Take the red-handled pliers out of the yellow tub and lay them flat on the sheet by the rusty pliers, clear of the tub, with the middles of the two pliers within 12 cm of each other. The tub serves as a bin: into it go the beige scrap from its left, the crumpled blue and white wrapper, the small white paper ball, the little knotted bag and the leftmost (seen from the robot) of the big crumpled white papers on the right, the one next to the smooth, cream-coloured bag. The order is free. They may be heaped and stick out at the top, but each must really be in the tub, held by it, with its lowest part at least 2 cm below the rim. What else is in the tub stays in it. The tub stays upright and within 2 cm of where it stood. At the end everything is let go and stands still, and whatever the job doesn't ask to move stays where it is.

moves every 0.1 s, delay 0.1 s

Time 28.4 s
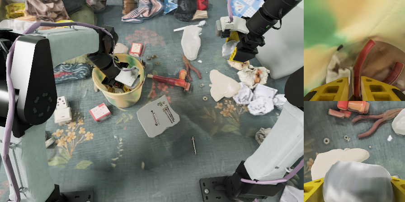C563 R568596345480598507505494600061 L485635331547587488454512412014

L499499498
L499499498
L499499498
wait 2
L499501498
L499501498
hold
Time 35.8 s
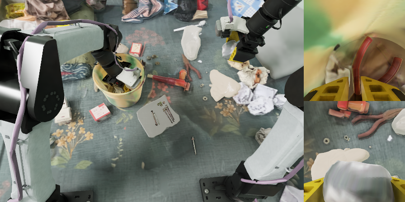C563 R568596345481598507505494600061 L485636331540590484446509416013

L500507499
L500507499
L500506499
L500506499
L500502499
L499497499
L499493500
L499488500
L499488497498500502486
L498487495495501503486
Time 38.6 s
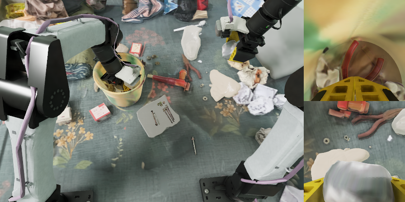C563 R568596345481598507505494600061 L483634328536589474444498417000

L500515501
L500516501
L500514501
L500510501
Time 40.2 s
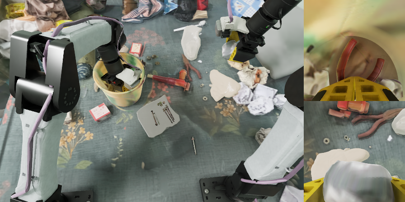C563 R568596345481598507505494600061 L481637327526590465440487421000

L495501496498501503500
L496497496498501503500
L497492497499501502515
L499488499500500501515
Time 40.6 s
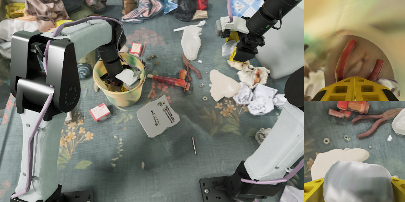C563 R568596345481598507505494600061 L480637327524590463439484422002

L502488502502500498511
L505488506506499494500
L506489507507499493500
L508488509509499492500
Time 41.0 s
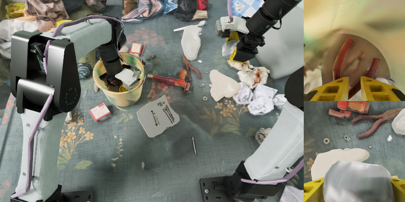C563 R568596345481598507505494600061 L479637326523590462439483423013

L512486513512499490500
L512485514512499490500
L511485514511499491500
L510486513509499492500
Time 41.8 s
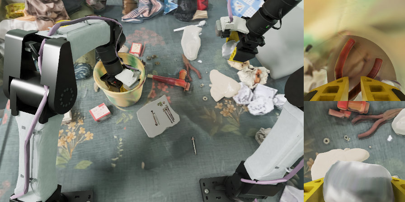C563 R568596345481598507505494600061 L482636328528591469438493422013

L504489505504499496500
L501494501
L500499498
L499501497
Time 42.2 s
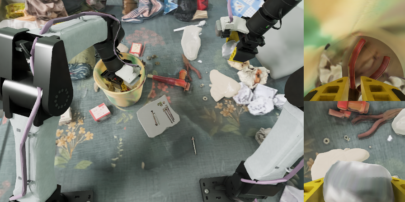C563 R568596345481598507505494600061 L483633330532591474439499421013

L499502497
L499501498
L499501498
L499501498
L499501498
L499501498
L499501498
L499501498
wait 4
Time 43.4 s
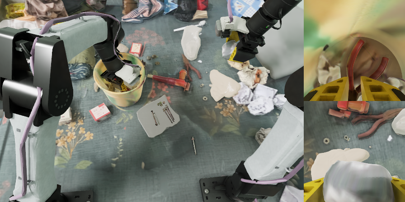C563 R568596345481598507505494600061 L483633329532591473439498421013

hold
L502503502502497498500
L504505504505495496500
L504503506506495495500
L506496511507495495500
L507495514507497496500
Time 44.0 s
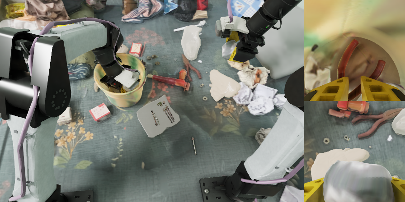C563 R568596345481598507505494600061 L482636327534590473440498420013

L506499512506497497500
L505503509504497497500
L505507509504498497500
L505510509504498497500
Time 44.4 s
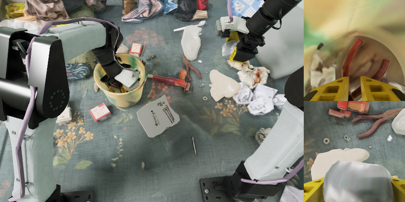C563 R568596345481598507505494600061 L483636328535590474441500419013

L505513509504498498500
L505513509504498499500
L504512509504499499500
L504512509503499499495
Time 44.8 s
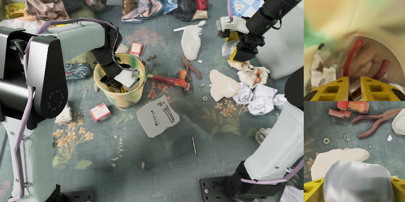C563 R568596345481598507505494600061 L483636328536590475441501419013

L503512509503499499495
L503512508503499500500
L502512507
L502512507502499500491
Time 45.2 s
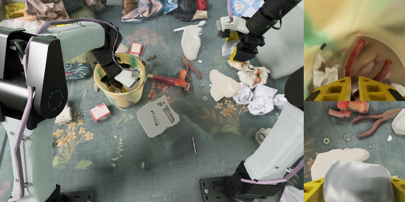C563 R568596345481598507505494600061 L483636328537590476442502419009

L502512507502499500491
L501512505
L501511504
L501511504
L501509504
L501506504
L501504504
L501501504
L500498504
L500494505
L501490504
L501486504
L501486504
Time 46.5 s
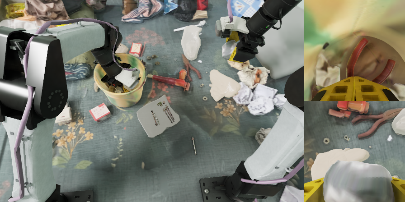C563 R568596345481598507505494600061 L483636329537590477442503419000

L501488504
L501490503
L501491502
L500491502
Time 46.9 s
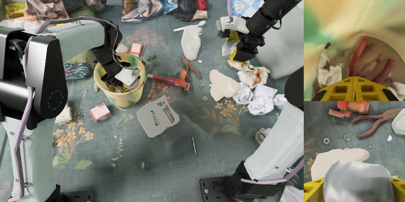C563 R568596345481598507505494600061 L483635330537590477442503419000

L500491502
L500491502
L501493502
L500496501
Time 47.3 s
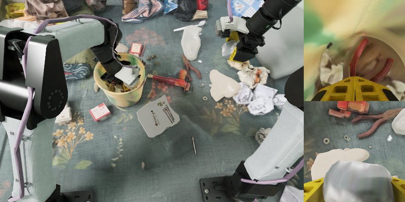C563 R568596345481598507505494600061 L483633330537590477442503418000

L500498501
hold
hold
L501501502502499500515
L502503503502497500515
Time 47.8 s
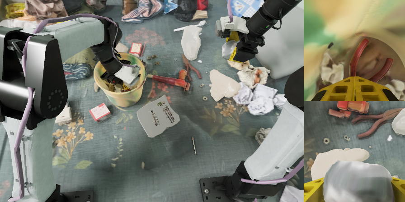C563 R568596345481598507505494600061 L483633330537590477442503418001

L502503503502497500511
L501502502
hold
hold
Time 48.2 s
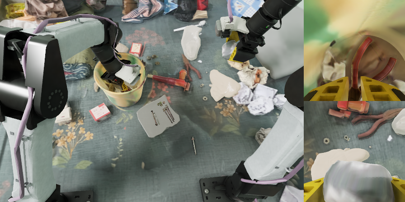C563 R568596345481598507505494600061 L483633331537590479445503417013

L500503500
L500505500
L501506500
L501506501
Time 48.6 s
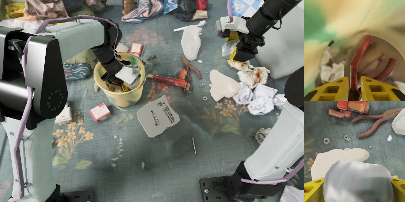C563 R568596345481598507505494600061 L483634331537590479445503417013

L501506501
L501507501
L501508501
L500509500
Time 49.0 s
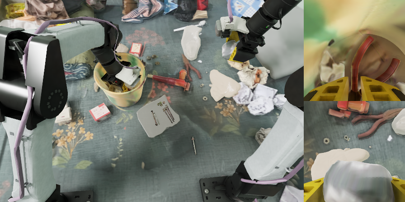C563 R568596345481598507505494600061 L483636331537590480445504417013

L500510500
L500510500
L501509500
L500508500
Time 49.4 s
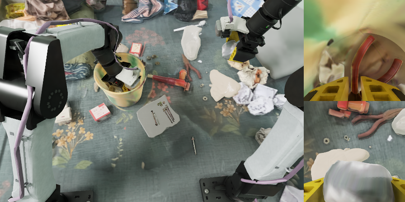C563 R568596345481598507505494600061 L484636331538591480445504417013

L500508500
L500508500
L501508500
L500508500
L499508500
L498507499
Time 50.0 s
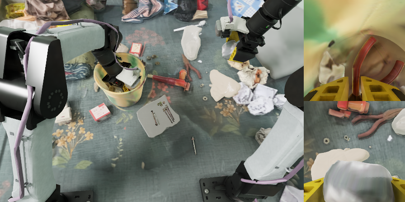C563 R568596345481598507505494600061 L484637331539590480445505416013

L498506499
L498506499
L498506499
L498506499
L498506499
L498506499
L498506499
L498506499
L498506499
L498506499500501502486
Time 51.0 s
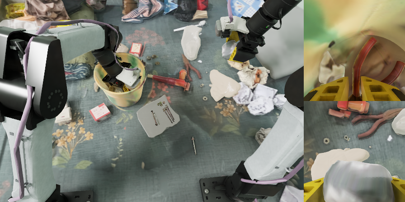C563 R568596345481598507505494600061 L484637331539590480445506416013

L498506499500501502486
L498506501500501501492
L498506501500501501492
L498506501500501501492
L498506500
L498506500
L499503500
L499500500
L498497500
L498495501
L498491501
L499487500
L499483500
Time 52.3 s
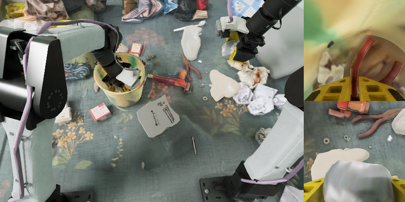C563 R568596345481598507505494600061 L484637331539590480445505416008

L499479500
L500479500
L501480500
L502482499
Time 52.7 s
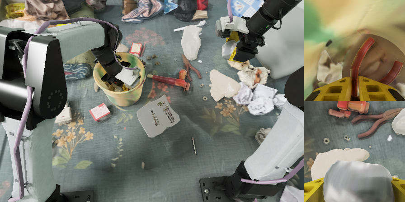C563 R568596345481598507505494600061 L483636331536591480445504417008

L503483499
L503483499
L503483499
L503485499
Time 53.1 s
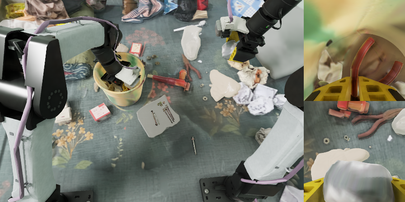C563 R568596345481598507505494600061 L483635331536591480445504417008

L503488498
L503491498
L503493499
L503493501
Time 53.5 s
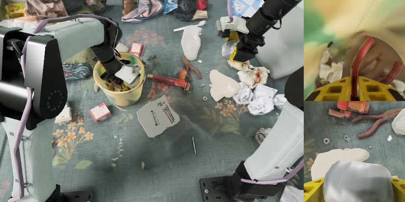C563 R568596345481598507505494600061 L483633331536591478445502417008

L502494502
L502495502
L501497501
hold
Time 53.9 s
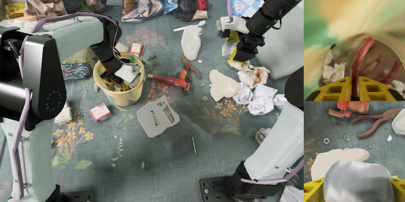C563 R568596345481598507505494600061 L484631331538590479445504417008

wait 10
L500493500
L500485499
L501475497
L501467495
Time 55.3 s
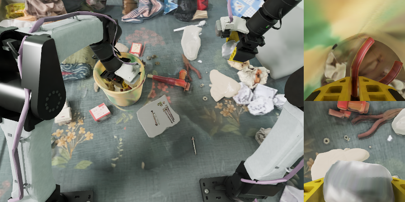C563 R568596345481598507505494600061 L484630331538590480445505417008

L501459494501500500492
L501457493502500500492
L501456493502500500492
L501457493503500500492
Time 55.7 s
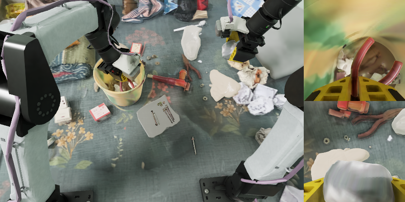C563 R568596345481598507505494600061 L484618332539591484445509417008

L500457493503500500492
L500457493503499500492
L503461496503499500492
L506465499503499500492
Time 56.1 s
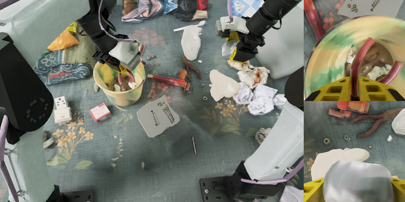C563 R568596345481598507505494600061 L485605332541591490445516418008

L509476500500491498492
L510486501497483497492
L512495504495476496492
L515497509496473494492
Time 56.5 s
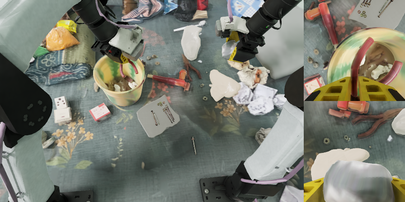C563 R568596345481598507505494600061 L487596333543590496451519415008

L519499514497471493492
L522499518498470492492
L523500521499470492492
L523499523500470491492
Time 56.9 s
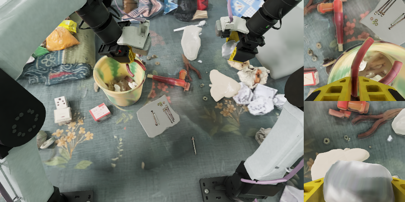C563 R568596345481598507505494600061 L492596335547588504478516404008

L522499524501469492492
L521498525501469492492
L521497527502468492492
L520497528502468493492
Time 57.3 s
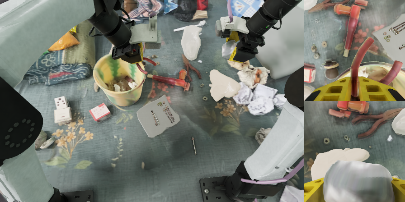C563 R568596345481598507505494600061 L498597337549586513502513401008

L518497528502468493492
L518496529503468493492
L517496528503467493492
L517496529503467493492
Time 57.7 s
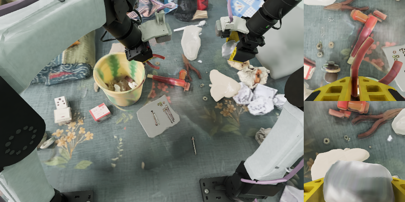C563 R568596345481598507505494600061 L504598341548584525532510406008

L517495529504467493492
L516495530504467493492
L516498531504466493492
L516500532503466493492
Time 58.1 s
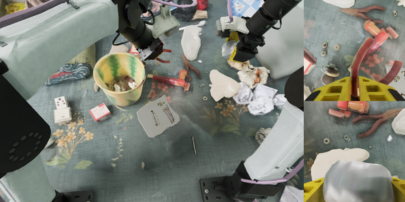C563 R568596345481598507505494600061 L509597344544583535554507416008

L517502533503466493492
L517504535503466493492
L515506534504466493492
L514507533504465493492
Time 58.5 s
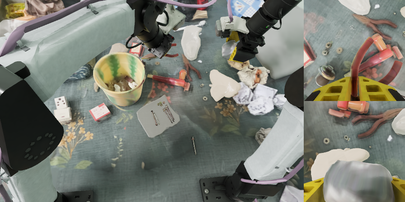C563 R568596345481598507505494600061 L514597348537581545575503433008

L513508532504465493492
L512508532504465493492
L510511530503467493492
L507514528503469495492
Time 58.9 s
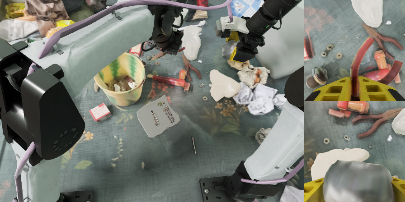C563 R568596345481598507505494600061 L520598354527579554591497459008

L507525530502476497492
L509533532502483500492
L507543531502489502492
L505548529502492503492
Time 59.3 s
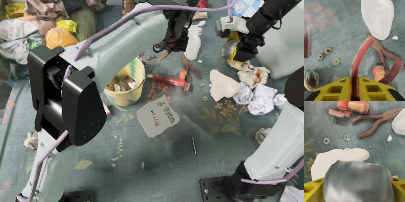C563 R568596345481598507505494600061 L524603359521579557596494473008

L502549527502493503492
L503545531504494501492
L503529528506495500492
L503525526507495500492
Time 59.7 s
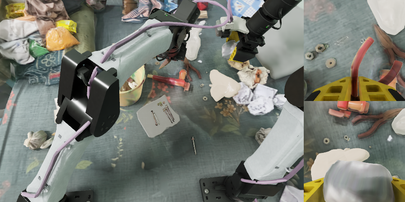C563 R568596345481598507505494600061 L525620362517583552597496475008

L502523526507495500492
L502524527507495500492
L500523524506495500492
L497523520505495501492
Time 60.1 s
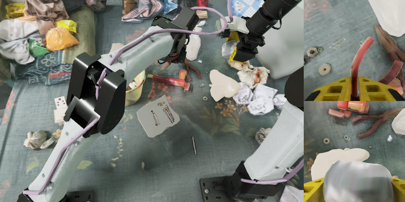C563 R568596345481598507505494600061 L527625365517583553597496475008

L496520519505495501492
L497519518505495501492
L497521517505495502492
L497519516505496502492
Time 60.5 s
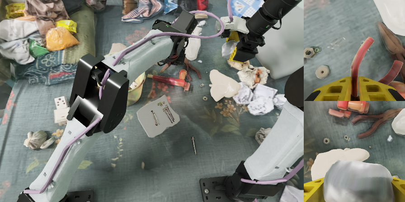C563 R568596345481598507505494600061 L527627365517584552597496475008

L497517517505496501492
L497516517506496501492
L497519516505495501492
L496519516505495501492
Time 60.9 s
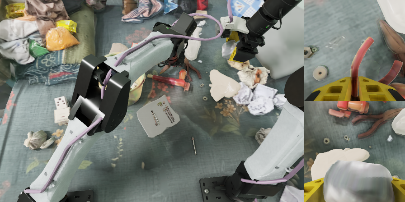C563 R568596345481598507505494600061 L527629366517583553597496475008

L495520514504496502492
L495518514504496502492
L495517514504496502492
L495517514504495502492
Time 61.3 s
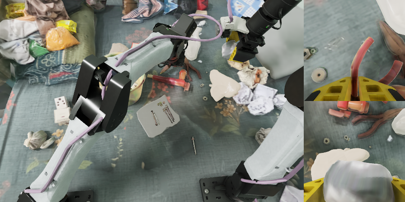C563 R568596345481598507505494600061 L527630366517583553597496475008

L495517514504495502492
L495513512504496502492
L496503510504497500492
L499495508504498499492
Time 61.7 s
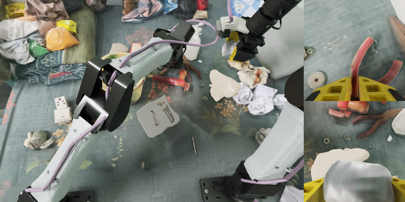C563 R568596345481598507505494600061 L526635368514583554597499477008

L499498504
hold
L501501498
L501502497
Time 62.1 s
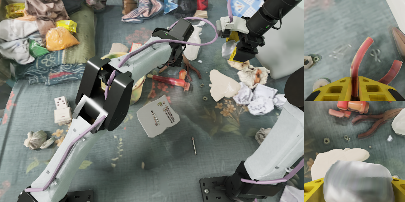C563 R568596345481598507505494600061 L526634370514581557598498479008

L501502497
L501502497
L501502497
L500502497
L500502497
L500502497
hold
L501498499
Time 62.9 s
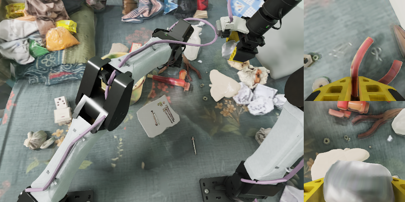C563 R568596345481598507505494600061 L525635369513581556598499479008

L500498500
L500498500
L501498499
L501498499
L501498499500500500514
L500498500500500500514
L500498500500500500512
hold
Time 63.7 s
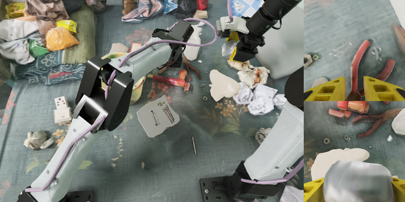C563 R568596345481598507505494600061 L525635369513582556598499479020

hold
hold
L500488500501500499500
L500477500502500498500
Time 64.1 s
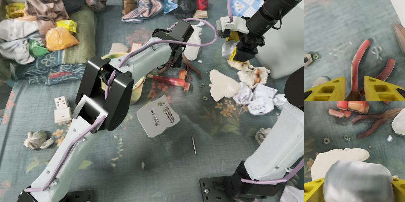C563 R568596345481598507505494600061 L525635369513582556598499479021

L500463498503500498500
L500448496504500497500
L501447498505500496500
L497442496505499495500
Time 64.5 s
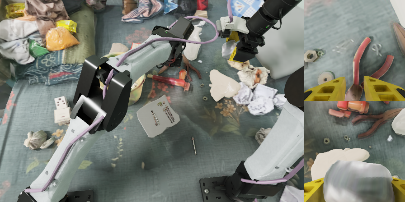C563 R568596345481598507505494600061 L524629368513582556598499479021

L492443493504499496500
L488446489502499497500
R488501498500498501500 L479454485498500497500
R477501496500496502500 L471464483494500498500
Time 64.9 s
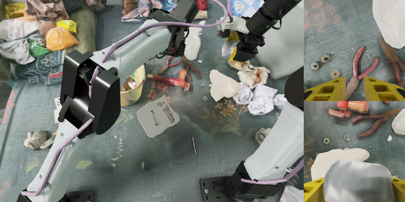C563 R568596345481598507505494600061 L524614367516579559598496479021

R465502493500495503500 L463474482491499499514
R456499493502494505500 L458479484490499499514
R453494493503494506500 L458483481490499500508
R453490494505495506500 L460484479490500499500
